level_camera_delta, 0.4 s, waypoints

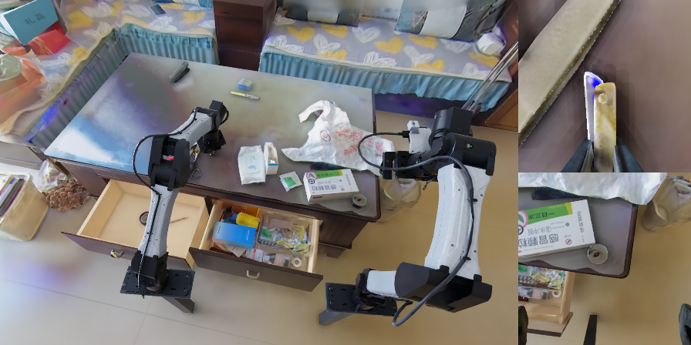R 393 588 418, 4 88 47, 100 -2 -5, 98. L -173 880 710, -12 97 22, 91 2 42, 15. Camera 1217, 2 82 57, 100 -3 0

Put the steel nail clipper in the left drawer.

R500500500 L475436482512496490485
